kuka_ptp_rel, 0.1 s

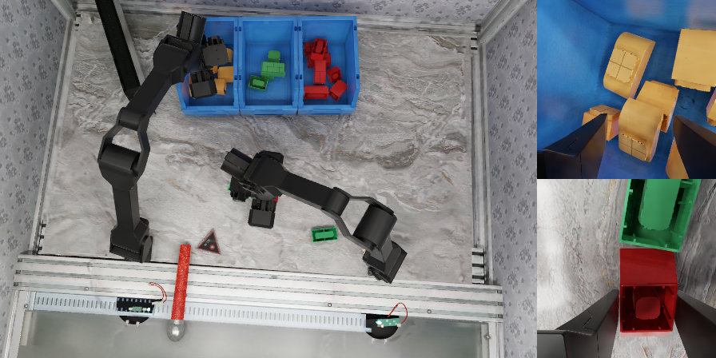R joints 62 109 72 -53 0 -22, 156 -8 22, 0 0 -100, 100 -9 0, 30. L joints -15 120 95 -37 0 63, 494 174 78, 45 -13 -89, -88 -24 -41, 44. Camera -53 -26 1223, 20 1 -98, 6 -100 0

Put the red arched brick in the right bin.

R: PTP_REL {A1 -0.72, A2 -1.83, A3 1.62, A4 -2.70, A5 0.01, A6 -0.68}
R: GRIP(0.0)
L: PTP_REL {A1 -0.22, A2 -1.99, A3 -0.84, A4 -1.35, A5 0.00, A6 -0.01}
L: GRIP(44.0)
